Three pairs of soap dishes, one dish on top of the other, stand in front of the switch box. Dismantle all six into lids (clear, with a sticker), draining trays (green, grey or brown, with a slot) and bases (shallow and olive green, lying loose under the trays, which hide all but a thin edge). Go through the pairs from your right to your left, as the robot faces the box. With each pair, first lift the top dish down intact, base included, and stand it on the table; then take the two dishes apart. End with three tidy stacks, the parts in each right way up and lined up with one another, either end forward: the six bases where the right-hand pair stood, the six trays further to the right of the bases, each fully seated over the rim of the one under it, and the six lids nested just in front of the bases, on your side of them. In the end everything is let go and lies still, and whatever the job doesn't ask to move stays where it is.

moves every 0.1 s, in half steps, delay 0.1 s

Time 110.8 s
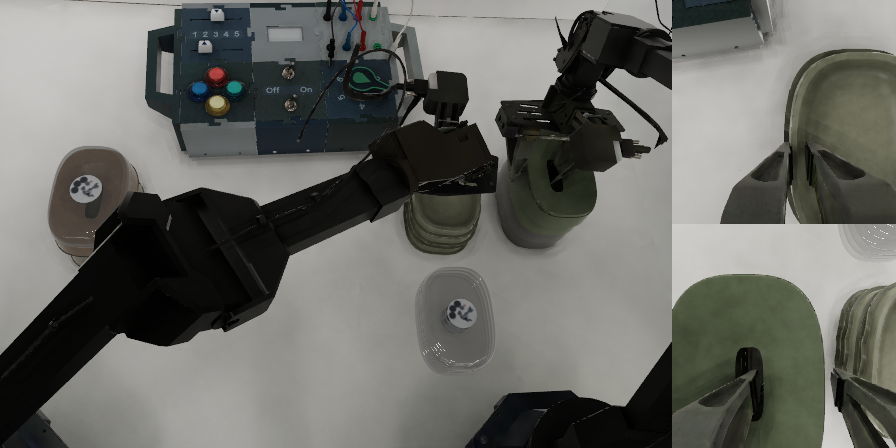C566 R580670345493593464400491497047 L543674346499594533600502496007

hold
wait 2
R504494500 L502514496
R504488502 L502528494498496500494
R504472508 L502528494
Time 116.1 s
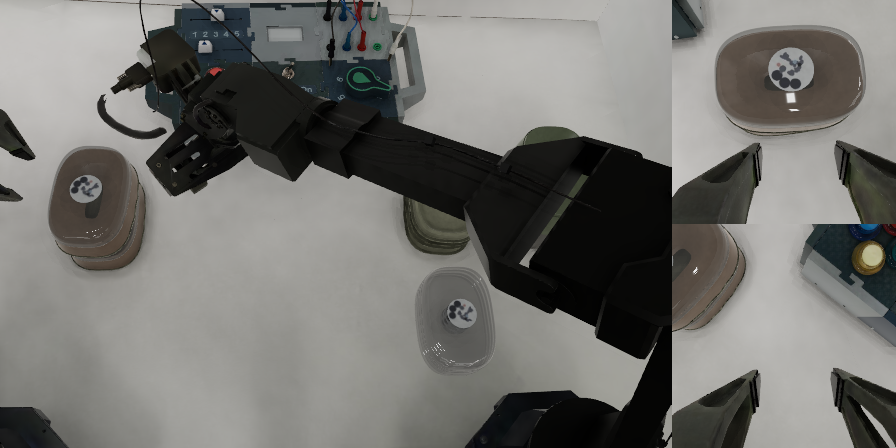C566 R472655337473594523561498579047 L421662335556583496495499400048

R392516490512414531500
R396518493506418532500
R424534496503440528500
R450546501499460522500
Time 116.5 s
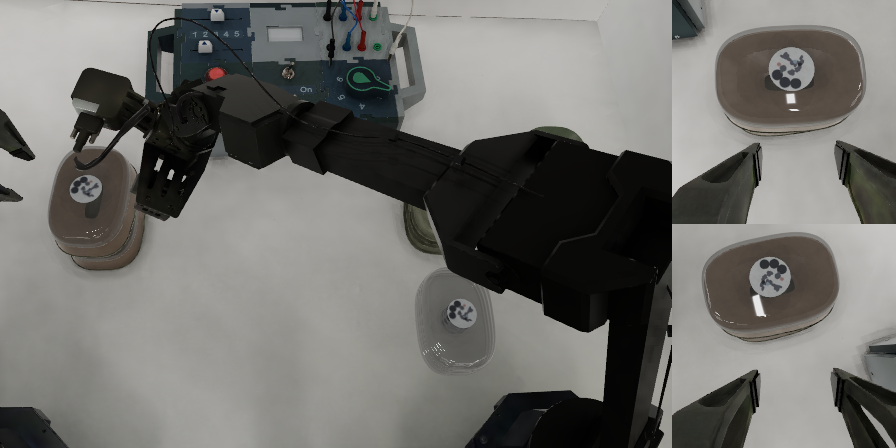C566 R455660333449586505508499600047 L421662335556583496495499400048

R472532505497482514500
R484514507498496508500
R490502507
R491502510
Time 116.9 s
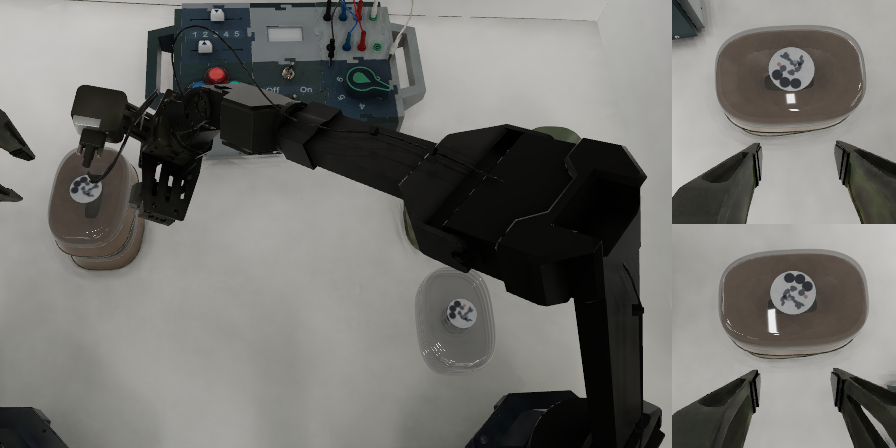C566 R454663333446584501503501600047 L421662335556583496495499400048

R491502510
R493502510
R496500508
R496498506
